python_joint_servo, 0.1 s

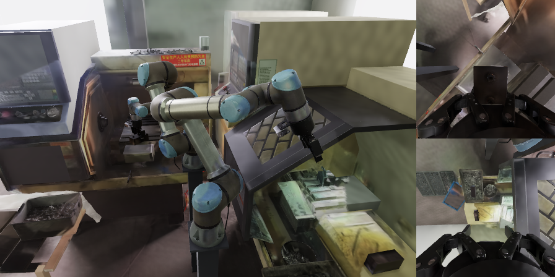R joints 44 -127 111 -95 -71 -40, 371 -345 751, 47 0 -88, 3 100 1, 88. L joints 209 -61 111 -139 -91 79, -380 703 310, 0 0 -100, -65 76 -1, 65. Camera -108 -1063 1223, 13 88 -47, 99 -14 0
right.servo_j([0.770, -2.222, 1.937, -1.657, -1.233, -0.695])
right.gripper.move(0.088)
left.servo_j([3.644, -1.069, 1.934, -2.427, -1.580, 1.372])
left.gripper.move(0.065)

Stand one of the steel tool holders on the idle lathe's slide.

left.servo_j([3.644, -1.090, 1.926, -2.405, -1.580, 1.372])
left.gripper.move(0.025)
